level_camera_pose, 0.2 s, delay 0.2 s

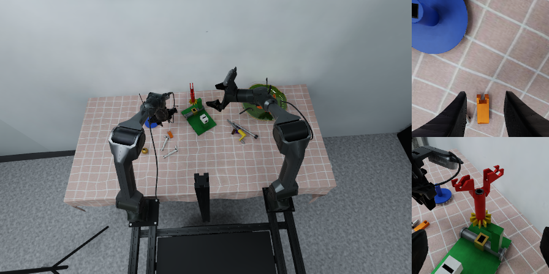R 21 800 632, -84 42 36, 40 1 92, 100. L -222 940 575, -4 99 11, 88 -2 47, 31. Camera 1011, -2 89 46, 100 2 0
R505700408416542536540501592100 L444735394496599511588498547031

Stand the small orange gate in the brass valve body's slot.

L448734387500600500588500548030
